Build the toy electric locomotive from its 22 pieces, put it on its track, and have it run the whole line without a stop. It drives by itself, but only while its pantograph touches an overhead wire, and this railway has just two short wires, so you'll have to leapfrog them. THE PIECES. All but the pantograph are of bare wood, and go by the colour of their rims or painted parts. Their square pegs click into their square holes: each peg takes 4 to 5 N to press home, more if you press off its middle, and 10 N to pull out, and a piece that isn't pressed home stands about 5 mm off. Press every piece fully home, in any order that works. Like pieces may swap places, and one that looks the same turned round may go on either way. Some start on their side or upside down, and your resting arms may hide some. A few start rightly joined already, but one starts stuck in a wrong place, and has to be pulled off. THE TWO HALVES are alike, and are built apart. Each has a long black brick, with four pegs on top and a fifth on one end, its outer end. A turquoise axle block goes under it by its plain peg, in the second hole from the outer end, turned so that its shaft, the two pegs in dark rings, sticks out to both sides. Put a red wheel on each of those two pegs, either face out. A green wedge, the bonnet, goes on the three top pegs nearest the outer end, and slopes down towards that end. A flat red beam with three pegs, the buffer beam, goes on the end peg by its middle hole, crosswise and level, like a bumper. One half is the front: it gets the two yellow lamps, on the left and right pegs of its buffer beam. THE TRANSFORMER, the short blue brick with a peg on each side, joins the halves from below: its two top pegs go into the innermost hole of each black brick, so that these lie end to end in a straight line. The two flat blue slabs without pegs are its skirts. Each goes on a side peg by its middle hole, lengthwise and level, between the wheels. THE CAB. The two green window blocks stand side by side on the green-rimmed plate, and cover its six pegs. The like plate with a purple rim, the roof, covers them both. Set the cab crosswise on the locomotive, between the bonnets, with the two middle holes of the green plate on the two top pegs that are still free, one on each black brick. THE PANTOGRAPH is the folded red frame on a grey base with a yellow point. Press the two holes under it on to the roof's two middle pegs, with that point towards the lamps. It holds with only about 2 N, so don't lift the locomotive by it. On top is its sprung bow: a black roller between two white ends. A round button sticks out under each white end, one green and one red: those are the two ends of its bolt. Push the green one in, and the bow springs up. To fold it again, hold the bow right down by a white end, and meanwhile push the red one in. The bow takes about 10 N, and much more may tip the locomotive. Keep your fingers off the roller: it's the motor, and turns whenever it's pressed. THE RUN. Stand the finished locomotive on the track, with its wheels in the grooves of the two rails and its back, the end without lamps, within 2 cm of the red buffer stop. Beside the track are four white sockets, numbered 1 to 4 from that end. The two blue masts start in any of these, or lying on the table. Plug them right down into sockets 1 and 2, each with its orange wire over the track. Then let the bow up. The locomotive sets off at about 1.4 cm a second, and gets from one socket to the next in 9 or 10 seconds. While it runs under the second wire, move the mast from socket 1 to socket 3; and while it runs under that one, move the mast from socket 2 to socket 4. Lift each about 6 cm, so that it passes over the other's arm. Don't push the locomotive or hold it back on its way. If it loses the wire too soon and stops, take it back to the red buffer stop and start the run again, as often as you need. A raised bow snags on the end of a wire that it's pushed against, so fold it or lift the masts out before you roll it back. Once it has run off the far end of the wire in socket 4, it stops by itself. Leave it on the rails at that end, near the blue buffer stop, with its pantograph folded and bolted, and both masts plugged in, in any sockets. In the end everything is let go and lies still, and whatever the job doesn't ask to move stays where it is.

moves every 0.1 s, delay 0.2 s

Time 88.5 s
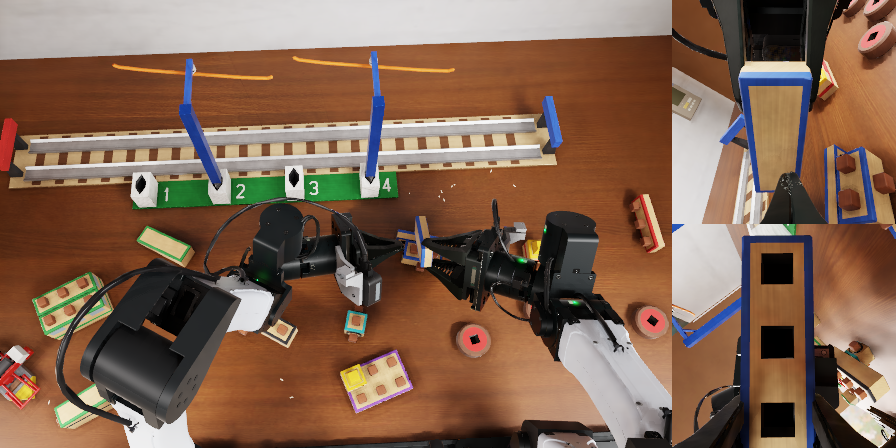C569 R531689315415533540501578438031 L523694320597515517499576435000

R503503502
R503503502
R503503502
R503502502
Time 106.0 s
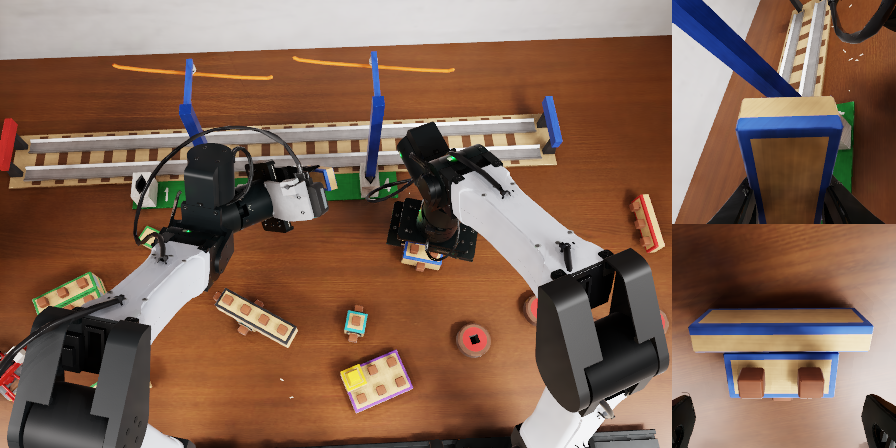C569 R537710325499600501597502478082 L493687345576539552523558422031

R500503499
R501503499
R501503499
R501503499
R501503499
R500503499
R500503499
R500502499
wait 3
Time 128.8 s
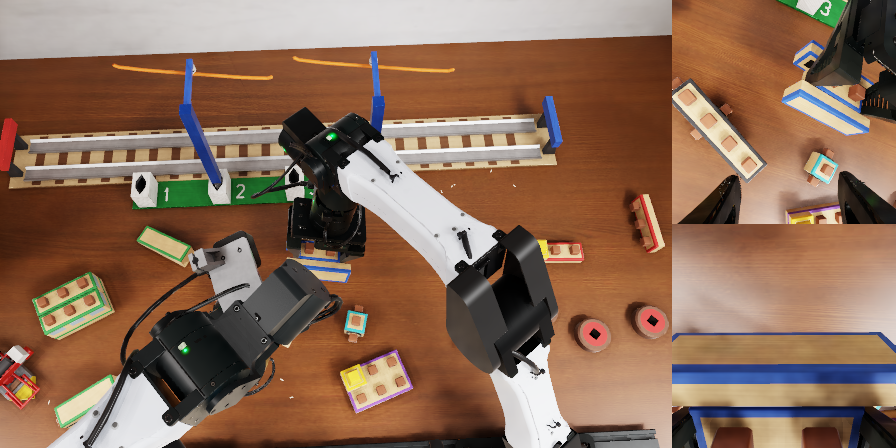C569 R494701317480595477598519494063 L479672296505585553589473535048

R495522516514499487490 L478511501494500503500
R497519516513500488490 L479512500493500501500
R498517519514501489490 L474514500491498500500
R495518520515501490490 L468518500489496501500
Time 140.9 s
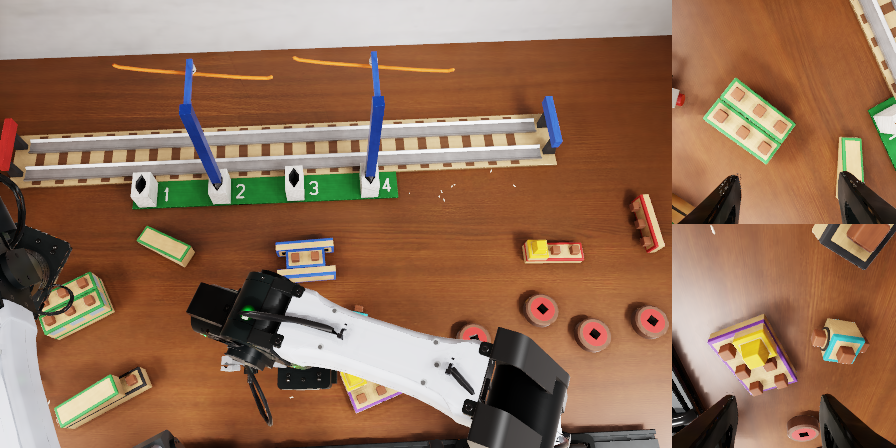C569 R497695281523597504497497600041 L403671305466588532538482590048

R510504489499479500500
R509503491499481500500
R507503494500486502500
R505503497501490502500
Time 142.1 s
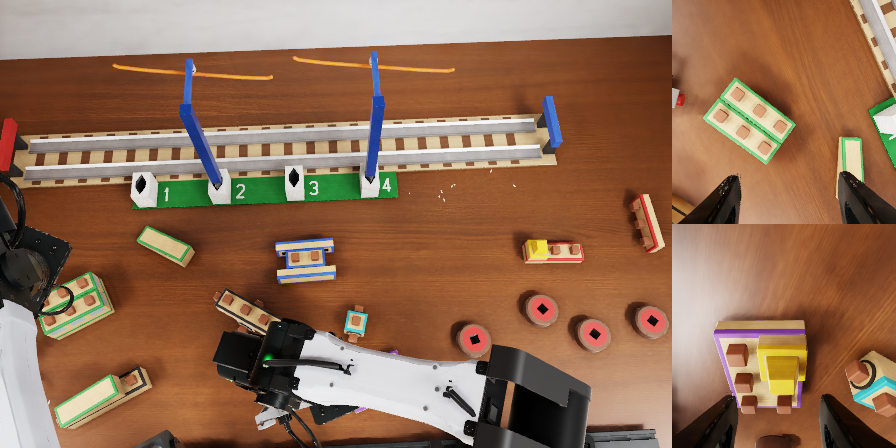C569 R503707275526596508465502594041 L403671305466588533538482590048

R500493501501499503500
R500493501501499503500
R500493501501499503500
R499492501501499503500
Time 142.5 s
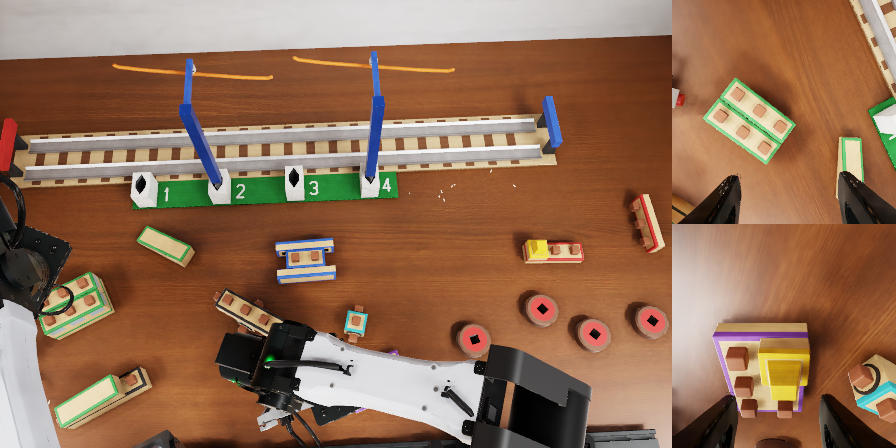C569 R503708275526596508464502593041 L403671305466588533538482590048

R499492501502499503500
R499492501502499503500
R499492501502499503500
R499492501501499503500
R499492501501499504500
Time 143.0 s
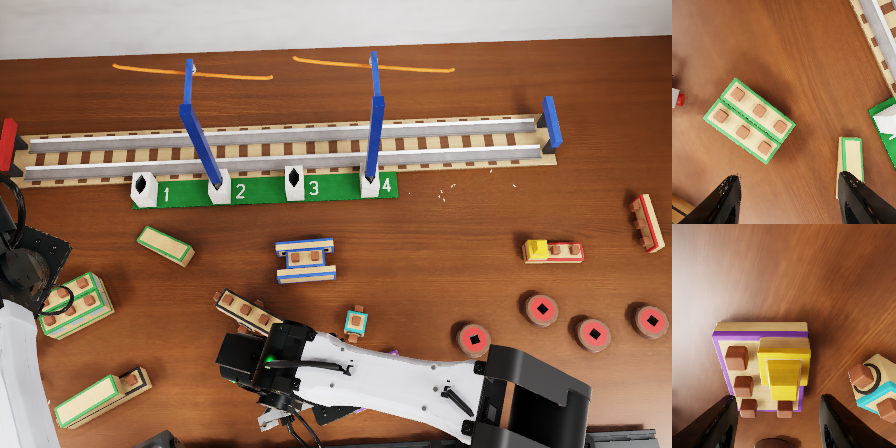C569 R504708275527596508464502593041 L403671305466588533538482590048

R499493500501499503500
R499494500
R499494500
R499495500
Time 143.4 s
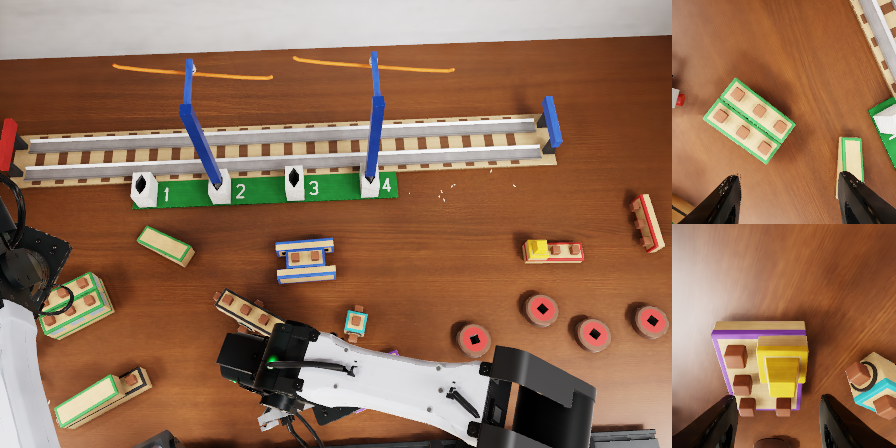C569 R503708275525596509464501593041 L403671305466588533538482590048

R499495500
R499495500
R499494500
R499495500
R499495500
R499495500
R499495500
R499493500
R499492501501499503500
R498492501501499503500
R498494500
R499497500
R499499500
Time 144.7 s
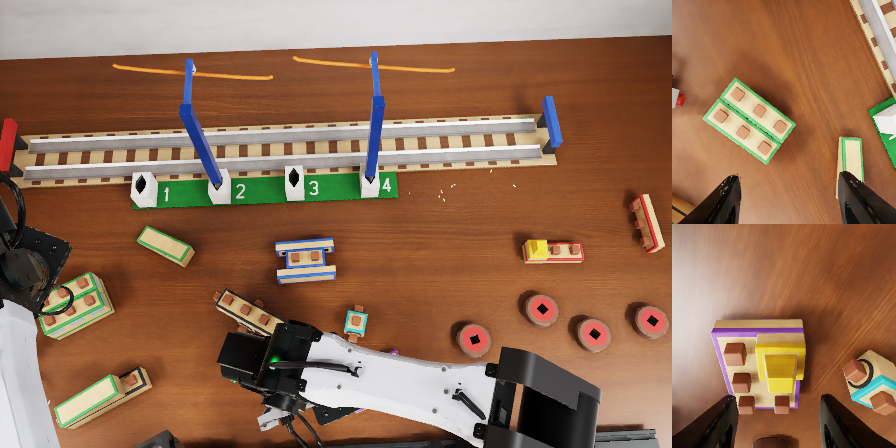C569 R503707276524597509464500593041 L403671305466588533538482590048

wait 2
R500497500
R500497500
R500497500
R500497500
R500498500
R499498500
R499498500
R499497500
R499497500
R499497500
R499497500
R500500501
R500503502
R501504502500500500500
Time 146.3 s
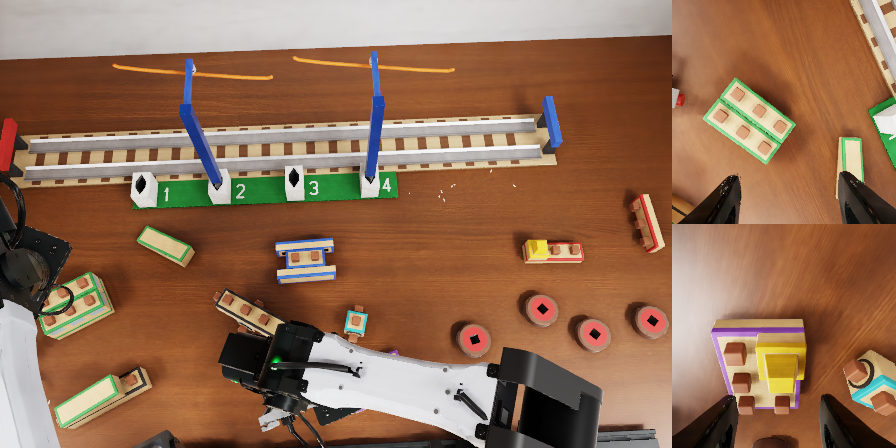C569 R503707276524597509463500593041 L403671305466588533538482590048

R503505502
R503507503
R503509504
R503507503
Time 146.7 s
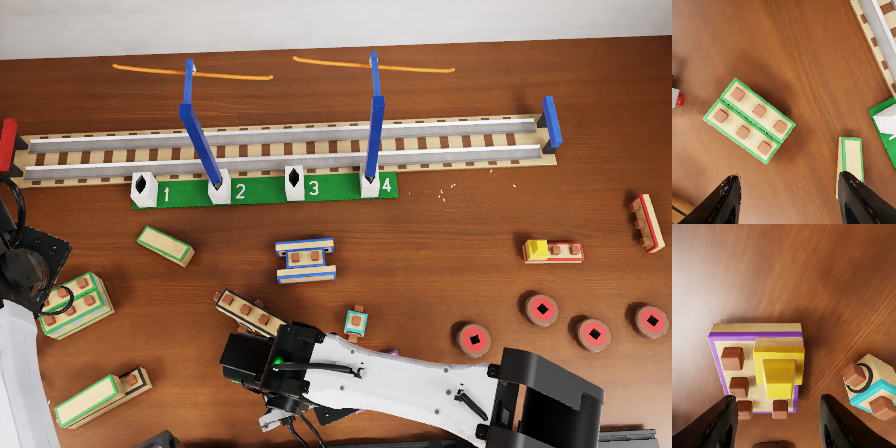C569 R503708276523597510463499593041 L403671305466588533538482590048

R503505502
R503503502
R502503503
R502502503
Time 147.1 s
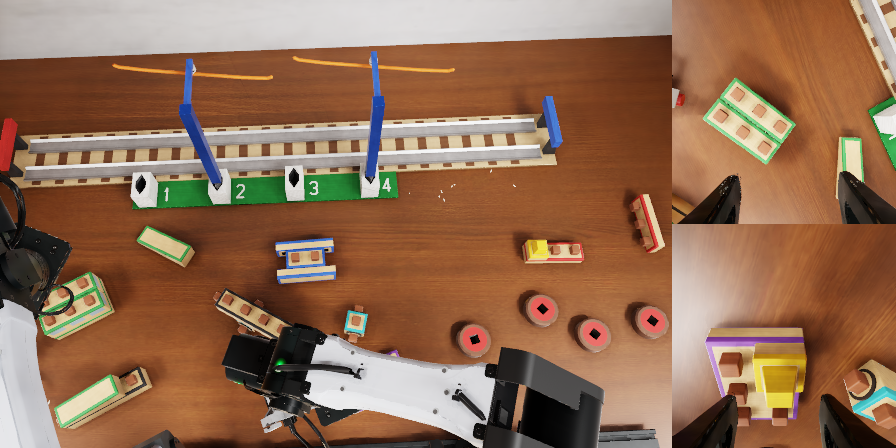C569 R503709276522597510462499592041 L403671305466588533538482590048

R502502503
R502503503
R502502503
R502503503
R502503502
R502502503
R502502503
R502503503
R502502502
R500501504501500500500
R499500505
R499500505
R500500504
R499501504
R499501503
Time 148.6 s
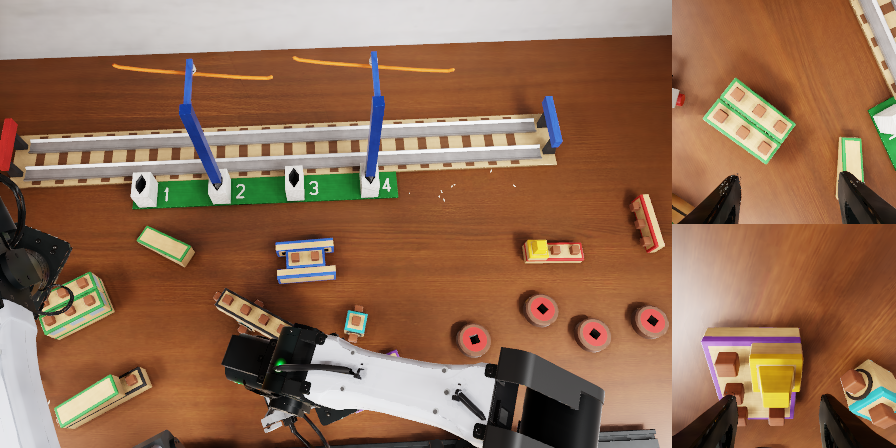C569 R503709276522597511461499592041 L403671305466588533538482590048

R499500503
R499501503
R499501503
R500501503
R499500503
R499501503
R499501503
R499500503
R499501503
R499501504501501501500
R499501504
R501501503
R502500503
R502500502
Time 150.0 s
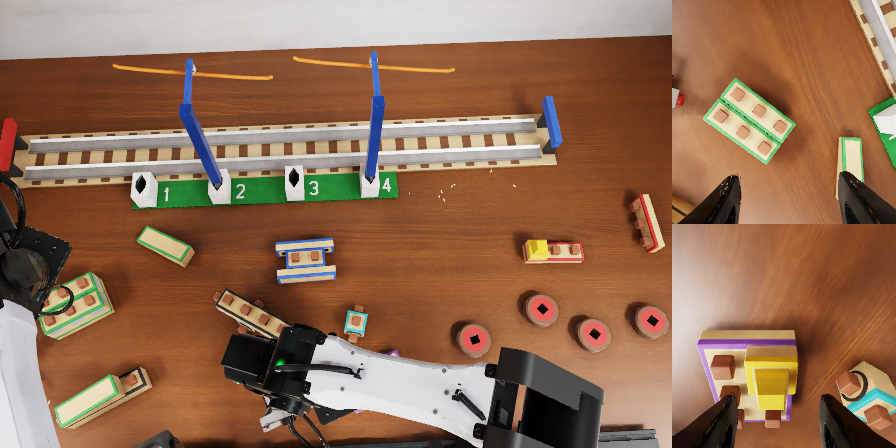C569 R503709277521597512461497592041 L403671305466588533538482590048

R501500502
R501500502
R501500502
R501500502
R501500502
R501500502
R501500502
R501500502
R501500502
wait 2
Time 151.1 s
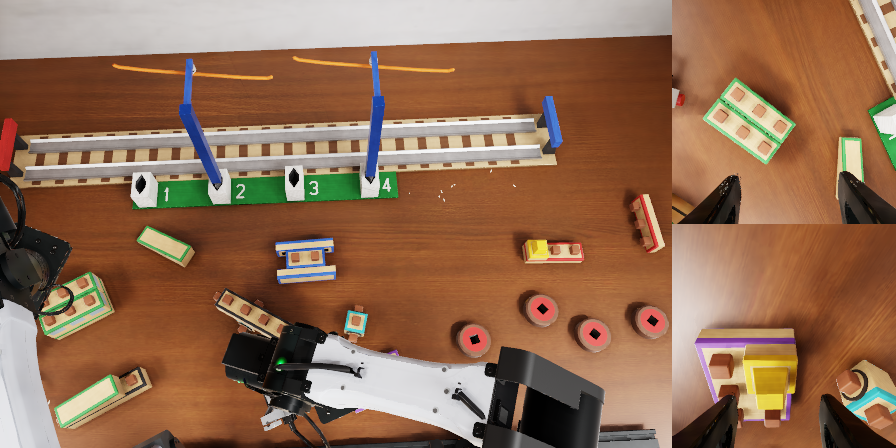C569 R503709277522597512461497592041 L403671305466588533538482590048

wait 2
R500502500
R501505500
R503509500500500499500
R505512501499500498500
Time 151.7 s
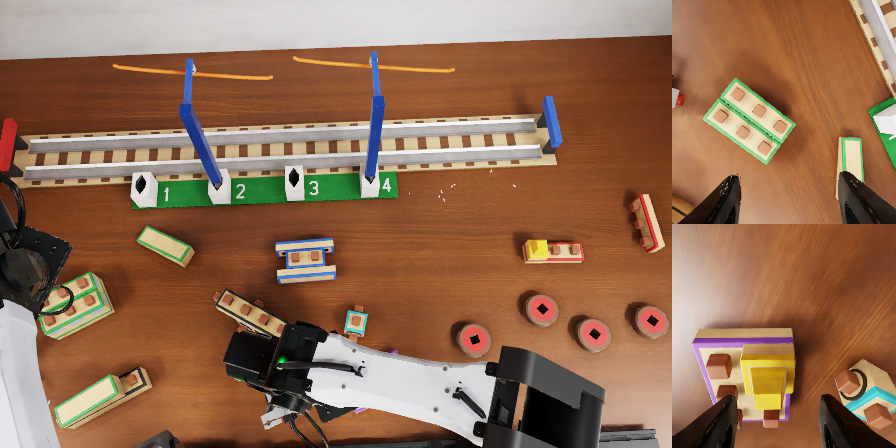C569 R503710277521597512462497592041 L403671305466588533538482590048

R505514501
R505514501498501497500
R505514499498500497500
R505515499498500497500
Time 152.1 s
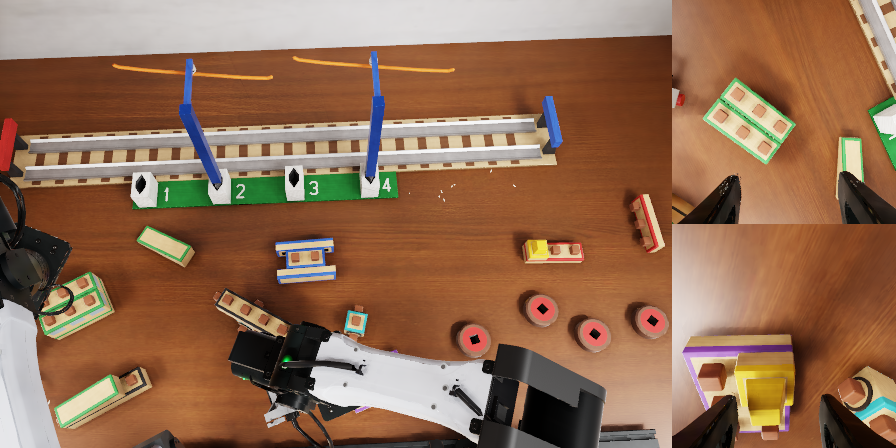C569 R504712278521597512462497593041 L403671305466588533538482590048

R505513498498500496500
R505513498498500496500
R505515498498500496500
R506517498497500496500
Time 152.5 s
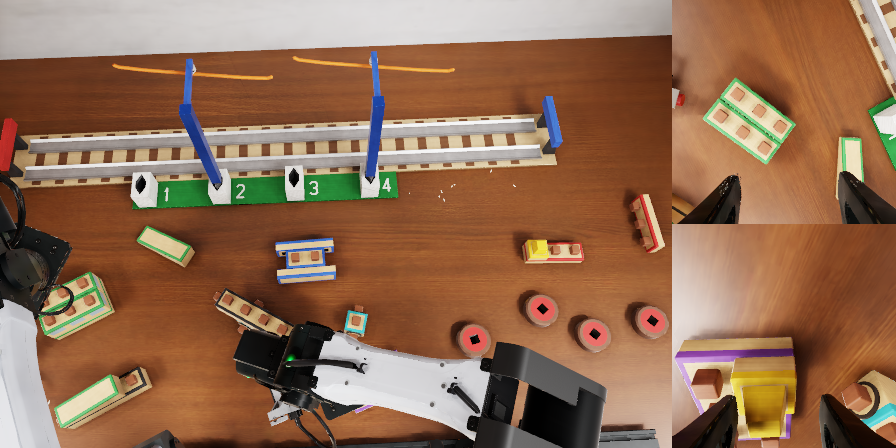C569 R505714278521597512463496593041 L403671305466588533538482590048

R506514498497500495500
R505512497497500496500
R505512498497500496500
R505512497497500495500
